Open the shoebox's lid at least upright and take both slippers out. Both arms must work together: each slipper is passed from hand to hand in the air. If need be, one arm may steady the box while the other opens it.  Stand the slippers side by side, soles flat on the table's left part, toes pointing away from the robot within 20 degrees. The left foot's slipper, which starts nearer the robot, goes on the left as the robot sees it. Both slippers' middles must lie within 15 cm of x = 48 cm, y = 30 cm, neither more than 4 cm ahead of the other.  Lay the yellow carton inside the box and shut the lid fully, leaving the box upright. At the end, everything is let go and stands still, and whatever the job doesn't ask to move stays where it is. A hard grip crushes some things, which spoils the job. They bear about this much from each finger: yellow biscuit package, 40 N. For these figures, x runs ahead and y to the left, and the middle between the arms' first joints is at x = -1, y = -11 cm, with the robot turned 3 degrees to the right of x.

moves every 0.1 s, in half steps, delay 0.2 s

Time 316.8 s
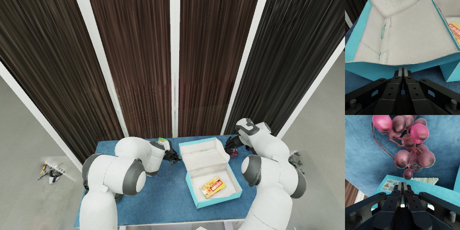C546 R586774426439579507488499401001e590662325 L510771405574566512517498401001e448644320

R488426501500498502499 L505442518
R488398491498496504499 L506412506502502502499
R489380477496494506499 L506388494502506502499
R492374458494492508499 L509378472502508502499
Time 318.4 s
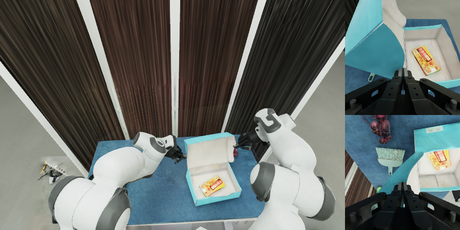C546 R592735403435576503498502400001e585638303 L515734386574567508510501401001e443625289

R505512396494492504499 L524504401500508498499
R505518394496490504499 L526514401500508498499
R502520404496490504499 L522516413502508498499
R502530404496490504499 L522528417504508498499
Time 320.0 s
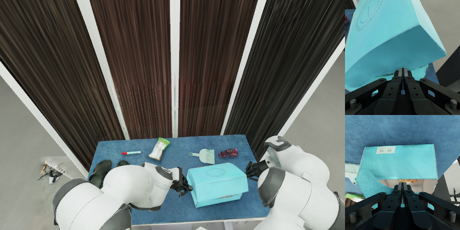C546 R599757366431572496508502400001e587634295 L522757348575567497499497400001e447625284

R499548486494490502499 L516540509506504500499
R499540488494492500499 L515534513506504500499
R498536490494492500499 L515528515506504500499
R498534492494492502499 L515526515506504498499
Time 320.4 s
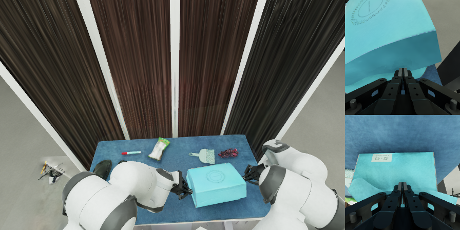C546 R599763364430571495510502401001e590636297 L522763347574567496497497400001e449627290

R498532492494490502499 L515524517506502498499
R498532494494490502499 L513524517506502498499
R498532494494490502499 L513522517506502498499
R498526494494492500499 L513516517506502498499
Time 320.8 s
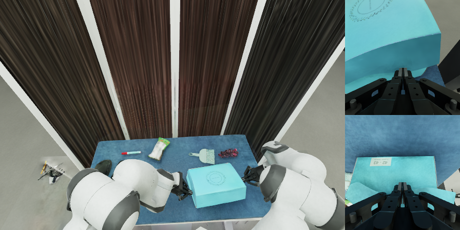C546 R599767364430571494510502401001e591638299 L522767347574567495496497400001e450628293

R498520494494492500499 L513512517506502498499
R496516496494492500499 L513506517506502498499
R496514496494492500499 L513504517506502498499
R496512496494492500499 L511502515506502498499
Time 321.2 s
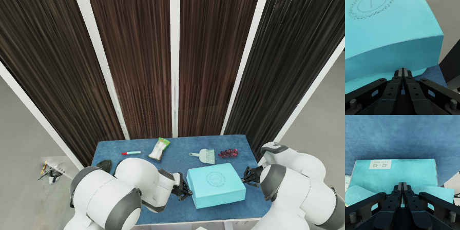C546 R599769364430571494511502401001e592639300 L522769347573568495496497400001e451629295

R496512496494492500499 L511502515506502498499
R496512496494492502499 L511502515506500498499
R494510496496496502499 L510500510
R492506496 L510498506
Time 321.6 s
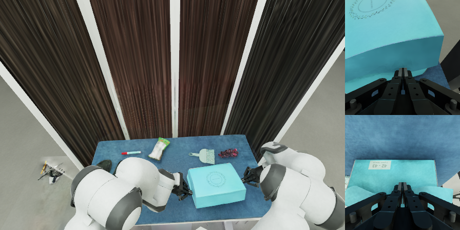C546 R599770364431572492513502401001e592639300 L523770348573568495495498400001e451629296

R492502496 L508496502
R490498496 L508494500
R490496496 L508494498
R490494496 L508494498
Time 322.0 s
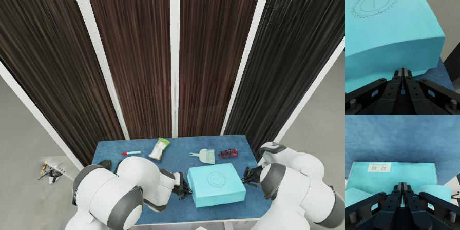C546 R600771364431572491514501401001e593641302 L523770349574568496495500400001e452630297

R490494496 L506494498
R490494496 L506494498
R490494496 L506494498
R490494496 L506494498
R490494496 L506494498
R490494496 L506494496
R510492498498504502499 L486492493
R528490501498508502499 L466490490
R544454504498510502499 L448456494
R562420509500510502499 L432422495
R576384511502510498499 L420386494
R582360512504508496499 L410362490
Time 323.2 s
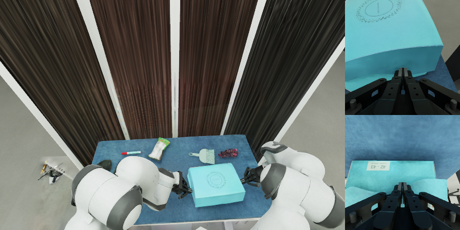C546 R600770364430570490513499401001e594641302 L522770351574567498496501400001e451630297

R578344509504508494499 L407352484494500502499
R572340507504506494499 L407352476494500504499
R554384504504506494499 L423398467492500504499
R540428500504506494499 L440446457492498506499
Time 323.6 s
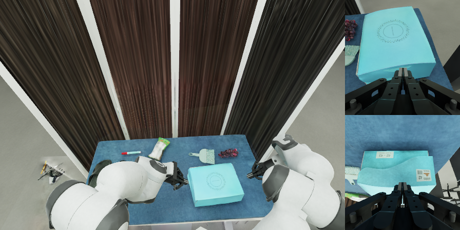C546 R608752366428569491512499401001e593638298 L515749357575566498495504400001e444624282

R528468497502506494499 L456490452490500506499
R520486495502504496499 L464514452488500505499
R520490495 L466520458488500505499
R520490497502504496499 L468518463490500506499
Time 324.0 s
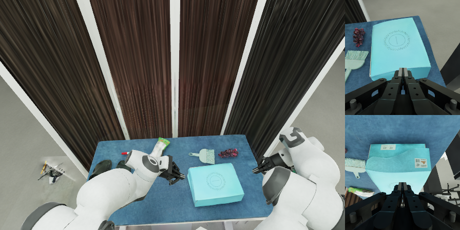C546 R612742367429570491511499401001e591636295 L511737357576565500495505400001e439622270

R518490497502504496499 L471510471492500506499
R516490499 L481500481
R510490500 L490494492
R504492502 L496494498
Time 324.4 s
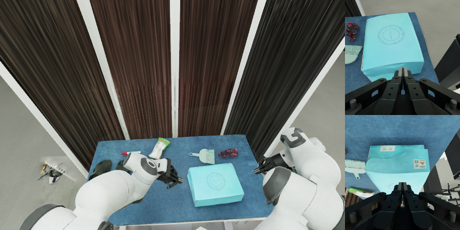C546 R614742366429570492510499401001e591635294 L507740353574567496495500400001e439621269

R498496502
hold
R496502500 L502502502
R496504500 L502502502
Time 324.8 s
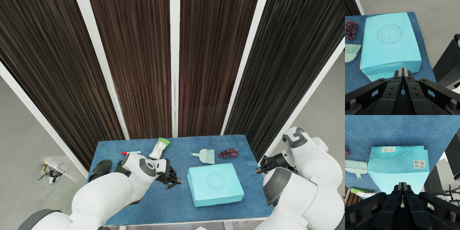C546 R615740366430571493509500400001e591635294 L506739352574567497495500400001e438621266

R496504500 L502502502
R496504500 L502502502
R496504500 L502502502
R496504500 L502502502
R496502500 L502502502
R498502502 L502502502
L502502502
L502502502
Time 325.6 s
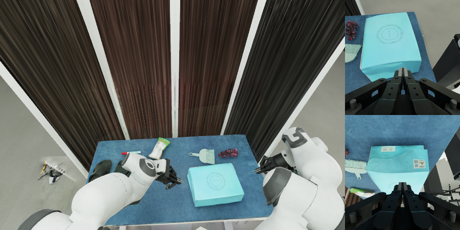C546 R614741366429570493509499400001e591635294 L506739352574567497495500400001e438621266

L502502502
L502502504
L502502504
L502500504
L502500504
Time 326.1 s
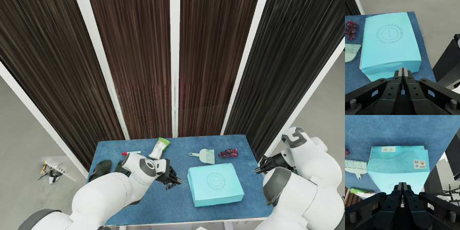C546 R614741366430571493509499400001e591635294 L506739352574567496495500400001e438621267

L502500504
hold
hold
hold
